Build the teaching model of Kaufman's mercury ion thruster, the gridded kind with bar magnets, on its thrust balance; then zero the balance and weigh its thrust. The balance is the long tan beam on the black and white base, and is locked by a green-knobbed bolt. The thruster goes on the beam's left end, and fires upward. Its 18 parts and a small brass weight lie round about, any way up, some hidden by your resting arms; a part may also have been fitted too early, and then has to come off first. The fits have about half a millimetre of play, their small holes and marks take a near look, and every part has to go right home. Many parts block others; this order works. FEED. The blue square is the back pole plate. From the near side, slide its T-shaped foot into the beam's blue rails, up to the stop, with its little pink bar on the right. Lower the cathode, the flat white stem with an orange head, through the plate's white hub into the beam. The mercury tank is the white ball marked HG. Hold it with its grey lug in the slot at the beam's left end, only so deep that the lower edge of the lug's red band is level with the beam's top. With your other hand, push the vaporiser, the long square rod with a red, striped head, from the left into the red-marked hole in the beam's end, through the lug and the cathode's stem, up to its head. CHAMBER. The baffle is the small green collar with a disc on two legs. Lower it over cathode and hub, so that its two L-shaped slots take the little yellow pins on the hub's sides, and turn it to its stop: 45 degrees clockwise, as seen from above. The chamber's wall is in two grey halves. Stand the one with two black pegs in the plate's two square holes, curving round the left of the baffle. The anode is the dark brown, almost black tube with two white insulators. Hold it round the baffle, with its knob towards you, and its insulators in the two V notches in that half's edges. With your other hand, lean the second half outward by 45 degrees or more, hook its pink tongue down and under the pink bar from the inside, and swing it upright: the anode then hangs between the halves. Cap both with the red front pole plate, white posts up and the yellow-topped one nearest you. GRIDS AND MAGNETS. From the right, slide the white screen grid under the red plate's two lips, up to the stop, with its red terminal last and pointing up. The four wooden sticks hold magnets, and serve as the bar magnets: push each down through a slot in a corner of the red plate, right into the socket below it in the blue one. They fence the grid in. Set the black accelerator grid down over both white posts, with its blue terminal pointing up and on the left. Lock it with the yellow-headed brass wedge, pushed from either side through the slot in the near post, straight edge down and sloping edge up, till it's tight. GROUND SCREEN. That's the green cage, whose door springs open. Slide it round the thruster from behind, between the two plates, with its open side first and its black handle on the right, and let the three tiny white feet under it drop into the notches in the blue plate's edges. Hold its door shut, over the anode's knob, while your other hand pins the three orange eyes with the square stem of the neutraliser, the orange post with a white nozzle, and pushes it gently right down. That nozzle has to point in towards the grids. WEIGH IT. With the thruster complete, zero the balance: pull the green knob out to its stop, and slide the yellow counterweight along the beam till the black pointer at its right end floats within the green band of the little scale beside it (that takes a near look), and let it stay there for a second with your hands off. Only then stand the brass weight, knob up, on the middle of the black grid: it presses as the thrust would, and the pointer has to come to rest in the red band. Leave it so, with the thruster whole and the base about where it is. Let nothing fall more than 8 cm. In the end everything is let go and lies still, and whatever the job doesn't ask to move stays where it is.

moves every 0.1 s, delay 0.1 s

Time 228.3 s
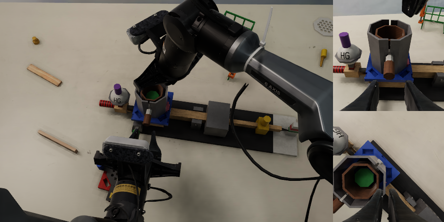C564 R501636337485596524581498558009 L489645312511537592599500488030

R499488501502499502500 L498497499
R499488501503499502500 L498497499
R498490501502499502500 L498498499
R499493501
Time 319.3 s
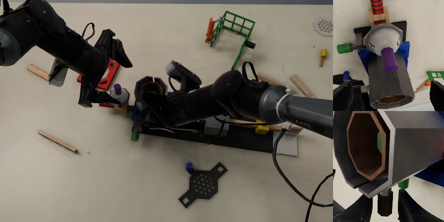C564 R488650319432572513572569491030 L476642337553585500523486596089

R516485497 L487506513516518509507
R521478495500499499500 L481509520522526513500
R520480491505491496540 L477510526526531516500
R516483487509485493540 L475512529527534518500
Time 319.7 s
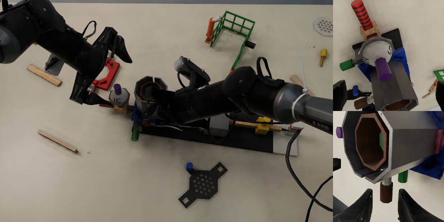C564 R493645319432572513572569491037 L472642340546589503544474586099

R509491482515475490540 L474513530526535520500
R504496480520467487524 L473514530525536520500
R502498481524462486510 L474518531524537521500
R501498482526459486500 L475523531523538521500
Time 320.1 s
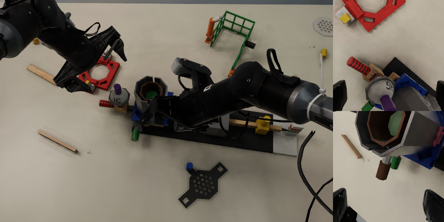C564 R497643314437577507577560521087 L464645349532594513579467552099

R503498485526459486500 L476526531522538522500
R505498489526459485500 L477527530521538522500
R508497493526459485500 L479527528518538522500
R509496495526459484500 L480527525516537522500
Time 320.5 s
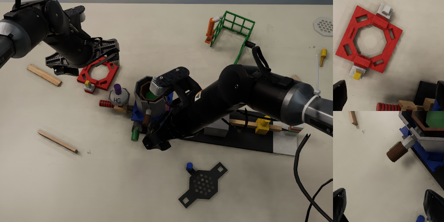C564 R499644308447585502563538568088 L458652358519595524598479506099

R511494499526460484500 L484522519512530518500
R511493502526460483500 L487517515510524515500
R512491506526460483500 L492511509506514509500
R513489510526461482500 L495508505503507505500
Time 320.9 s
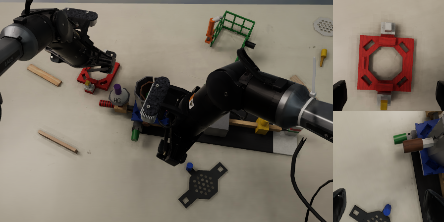C564 R503643307461592504527507596088 L454657363511594531596498472099

R513486513526461481500 L497506503501502503500
R513484516526462480500 L497506502
R513480520526462479500 L498505502
R512476522526463478500 L498505502
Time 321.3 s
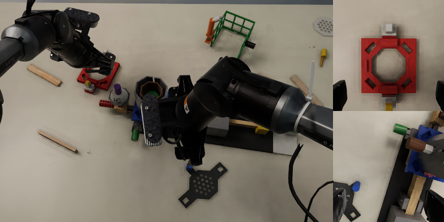C564 R507640311476596515482480596088 L453658364510594532595501468099

R511471524526464477500 L499504502
R511467526526465476500 L499502501
R509461528527467475500
R508457529527468474500
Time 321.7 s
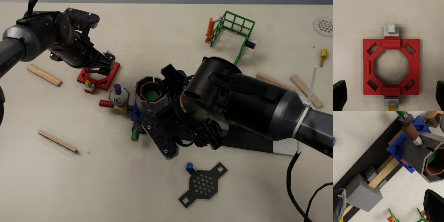C564 R510632319490593534438467572088 L453659364509594532595502468099

R503457528526471473500
R499458528525473473500
R483482523519477475500
R469507520513481477500
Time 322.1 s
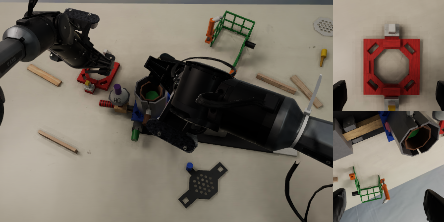C564 R510619327498583556411473536088 L452659364509594532595502469099

R458534514507485479500
R454547509504488482500
R462543505503490486500
R470534503503492490500
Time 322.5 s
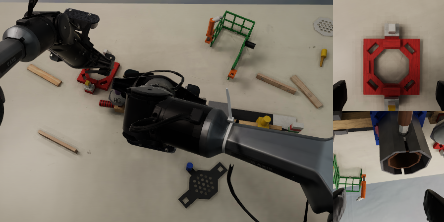C564 R497631330506578562402493519088 L452659364509594532595502469099

R481516504503495495500
R488504504503497499500
R492497504502498501500
R493496504502498501500
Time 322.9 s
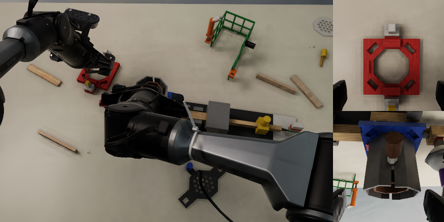C564 R493638330509578562401500514088 L452659364509594532595502469099

R494496504502498501500
R494497503
R495498503
R497499502
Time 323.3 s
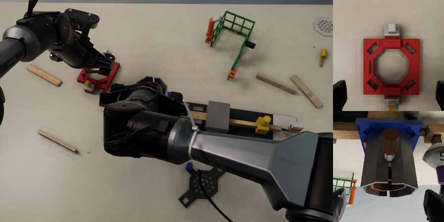C564 R492637330508577563401500513088 L452659364509594532595502469099

hold
hold
hold
hold
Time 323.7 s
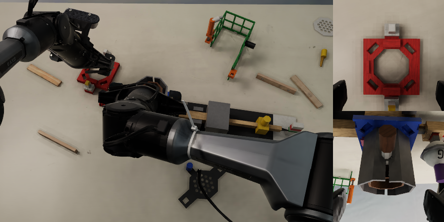C564 R491637331508577564401499513088 L452659364509594532595502469099

hold
R501502502
R502504504500501500500
R502507507
R502510508
R503512511
R505513512
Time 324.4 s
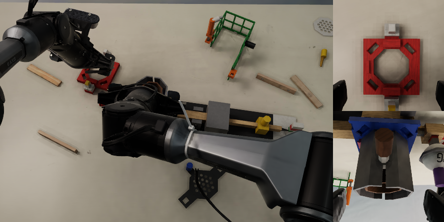C564 R491639332507576564401500512088 L452659364509594532595502469099

R506513512
R506513511
R505511509
R505509507
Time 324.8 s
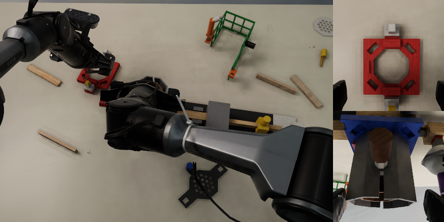C564 R491643335507576564401499512088 L452659364509594532595502469099

R505507505
R505504503
R505503502
R505503501
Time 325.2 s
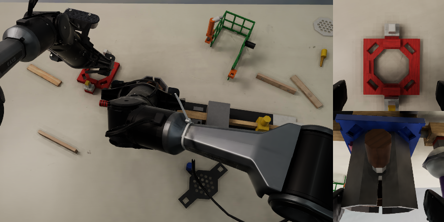C564 R491644337506576564401499511088 L452659364509594532595502469099

R505502501
R505502501500501499495
R504502501500501499495
R502501501500500499495
R501500501500500499495
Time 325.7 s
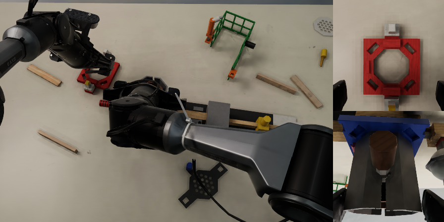C564 R492645337507576564401499512083 L452659364509594532595502469099

R501500500500500499495
R500500500500500500495
R500500500500500500495
R501500500500500500495
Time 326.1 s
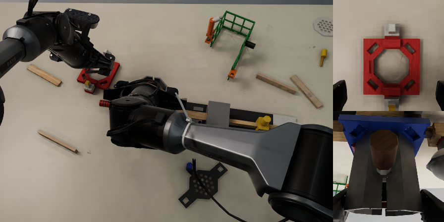C564 R492645337507576564401499512075 L452659364509594532595502469099

R500500500500500500495
R500500500500500500495
R500500500500500500495
R500500500500500500495
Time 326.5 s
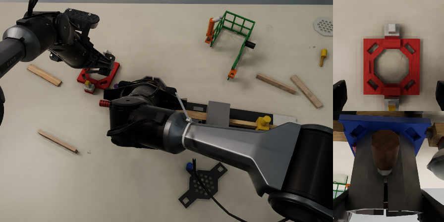C564 R492645337508576564401500512068 L452659364509594532595502469099

R500500500500500500495
hold
hold
hold
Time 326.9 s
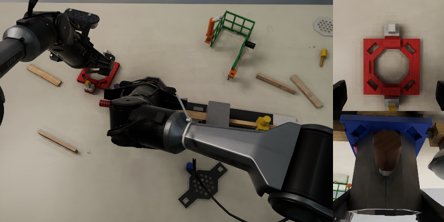C564 R492645337508576564401500513066 L452659364509594532595502469099

R499500500500500500509
hold
hold
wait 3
R499500500500500500521
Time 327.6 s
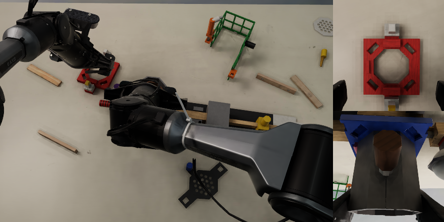C564 R492645337508576564401500513066 L452659364509594532595502469099

R499500500500500500521
R498495496500500500510 L502506502
R497491492 L504512504
R498484486500500501500 L505522508
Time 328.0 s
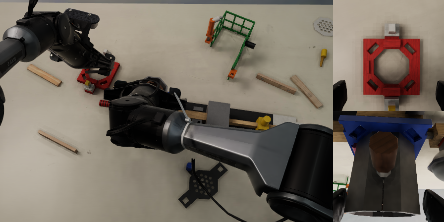C564 R492645337508576564401500513086 L452660364509594532595502469099

R499478480499501501500 L507530511
R504475481497507507500 L508530512
R510475483495513512500 L508526513
R515478486491522520500 L507516512
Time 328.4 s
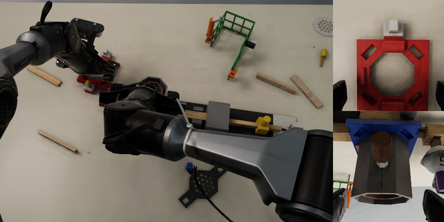C564 R491640332507577563401497514086 L453670366508595530595502469099

R519479489489529526500 L506509510
R520480491487533529500 L506503507
R519480490487535531500 L505500505
R516478488486535531500 L505498505
